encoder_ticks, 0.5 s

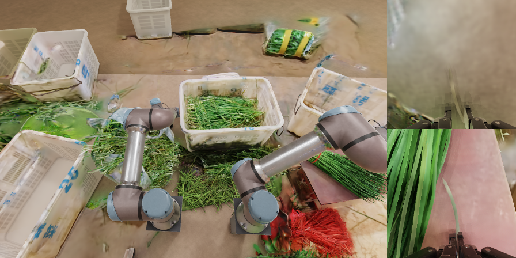R joints 19 -39 75 -125 -90 22, 364 -874 337, 0 0 -100, 100 -5 0, 4. L joints 92 -4 51 -117 -105 147, 683 299 23, -35 -28 -90, 63 -78 0, 19. Camera -174 49 1438, 54 3 -84, 3 -100 -1
2259,1599,2903,624,1029,2299,4,3097,2006,2633,722,851,3718,19

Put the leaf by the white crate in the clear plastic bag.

2259,1599,2903,624,1029,2299,3,3095,2010,2635,719,850,3717,20
